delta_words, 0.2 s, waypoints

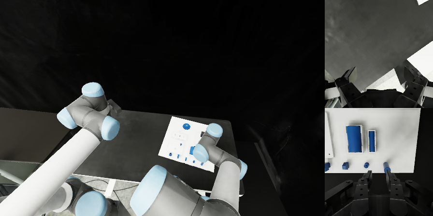R 274 863 424, 0 100 -1, 95 0 -30, 27. L -273 657 472, 0 100 3, 71 2 -70, 85. Camera 964, 2 71 70, 100 -3 0

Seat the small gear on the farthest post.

R left 72 up 9 away 23 tipaway 0 open 1 L right 0
